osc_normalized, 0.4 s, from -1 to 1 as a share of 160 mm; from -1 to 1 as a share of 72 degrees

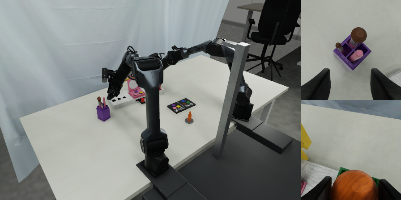R 524 -78 117, 70 14 -70, 20 -98 0, 46. L 392 270 156, 34 39 -86, 87 -47 13, 41. Camera -481 634 722, 69 -48 -54, -58 -82 0

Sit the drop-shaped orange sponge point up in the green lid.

[0.000, 0.000, 0.000, 0.000, 0.000, 0.000, -0.19, -0.029, 0.000, 0.044, 0.140, -0.045, -0.159, 0.40]
